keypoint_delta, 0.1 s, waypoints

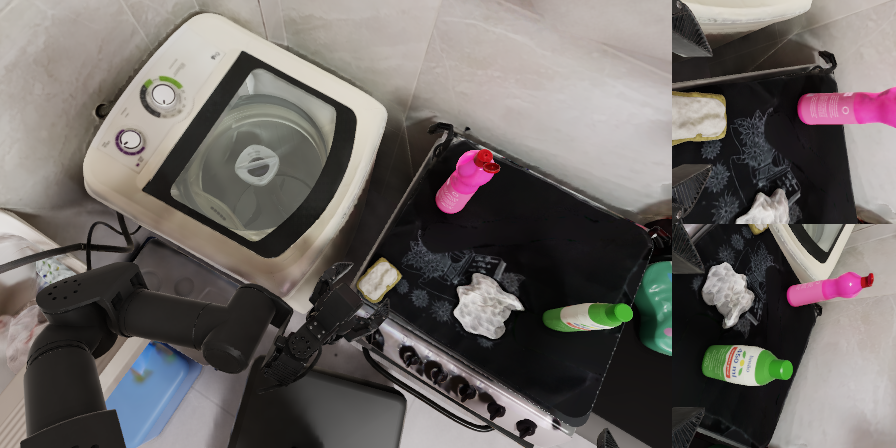R 452 653 -111, -6 57 82, 100 -1 8, 108. L 67 794 110, 58 59 57, 70 0 -71, 94. Camera 899, 0 96 28, 100 0 0

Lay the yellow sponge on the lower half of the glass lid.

L517540514501500500501500500
